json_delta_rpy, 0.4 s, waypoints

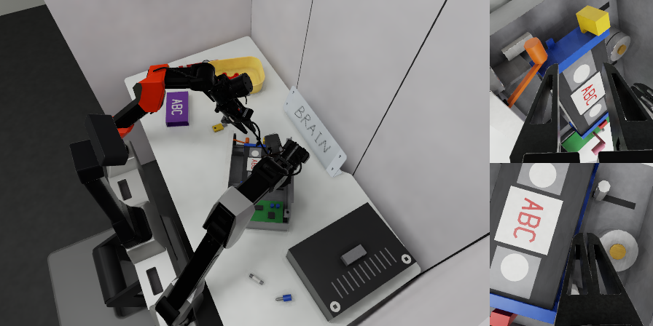R 444 -83 149, 18 67 -73, 97 -23 2, 0. L 431 59 164, 41 -40 -82, 53 -63 57, 30. Camera 107 -571 1157, 23 45 -86, 90 -45 0

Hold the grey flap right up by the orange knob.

{"right": {"position": {"x": 12.6, "y": 5.4, "z": -21.5}, "rotation": {"roll": -0.7, "pitch": 0.6, "yaw": 2.1}}, "left": {"position": {"x": -0.7, "y": 3.2, "z": -28.3}, "rotation": {"roll": -1.4, "pitch": 7.8, "yaw": 6.5}}}
